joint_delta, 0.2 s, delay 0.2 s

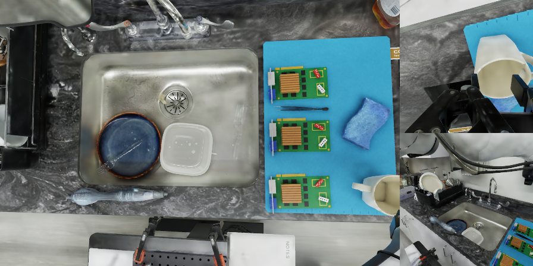R joints -3 19 -63 -118 43 132 -78, 324 -536 161, 31 -9 -95, 24 97 -1, 45. Camera 444 -185 865, 8 13 -99, 2 -99 -13

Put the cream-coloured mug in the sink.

R444542540548541469475499
